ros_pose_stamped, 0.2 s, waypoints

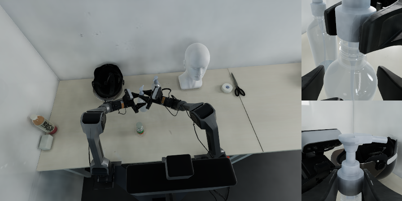R 411 68 191, 42 91 0, 91 -42 -1, 29. L 411 71 128, 33 -89 -30, -94 -34 -1, 66. Camera -161 33 1050, 52 -2 -85, -7 -100 -2
right_pose: {position: {x: 0.4109, y: 0.0679, z: 0.1914}, orientation: {x: -0.597, y: -0.377, z: -0.593, w: 0.387}}
right_gripper: {position: 0.0292}
left_pose: {position: {x: 0.4107, y: 0.0710, z: 0.1278}, orientation: {x: 0.658, y: -0.465, z: 0.488, w: 0.334}}
left_gripper: {position: 0.0659}

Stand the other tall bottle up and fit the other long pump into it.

right_pose: {position: {x: 0.4102, y: 0.0660, z: 0.1831}, orientation: {x: -0.598, y: -0.376, z: -0.595, w: 0.383}}
right_gripper: {position: 0.0234}
left_pose: {position: {x: 0.4108, y: 0.0710, z: 0.1279}, orientation: {x: 0.658, y: -0.465, z: 0.488, w: 0.334}}
left_gripper: {position: 0.0605}
